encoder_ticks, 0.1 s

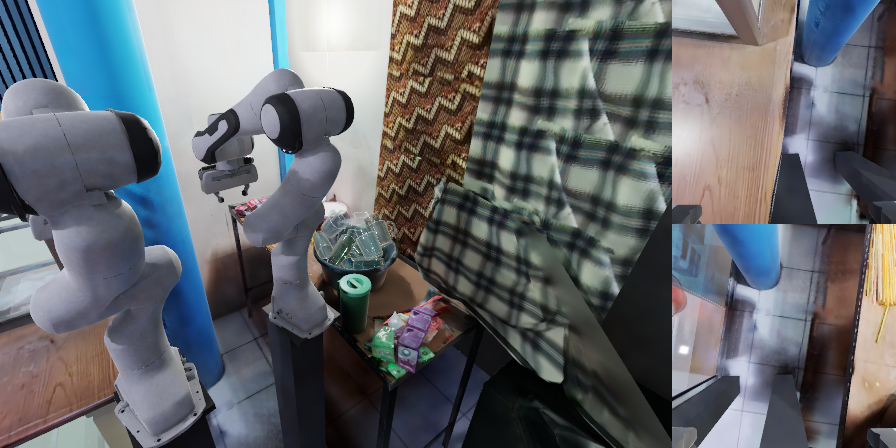R joints -1 -37 1 -158 0 120 46, 333 -219 138, -1 0 -100, -3 -100 0, 78. L joints 1 -39 -1 -159 1 121 46, 328 217 138, 1 3 -100, -3 -100 -3, 78. Camera -681 242 590, 63 -61 -47, -69 -72 0
2035,1623,2055,251,2051,3415,2568,78,2056,1601,2032,234,2059,3424,2572,78

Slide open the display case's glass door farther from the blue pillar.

1990,1586,2044,231,2044,3398,2610,74,2059,1625,1990,231,2117,3480,2564,64
